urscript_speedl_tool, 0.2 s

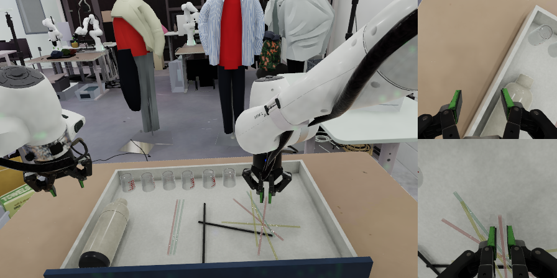R 130 511 630, 0 100 0, 96 0 -27, 13. L -383 398 570, -20 91 37, 88 0 48, 55. Camera 556, -3 45 89, 100 7 0

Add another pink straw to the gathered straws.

speedl(in_tool([-0.001, -0.003, 0.024, 0.00, 0.00, 0.00]), a=5) # right
rq_move(212) # right
speedl(in_tool([0.000, 0.000, 0.000, 0.00, 0.00, 0.00]), a=5) # left
rq_move(84) # left
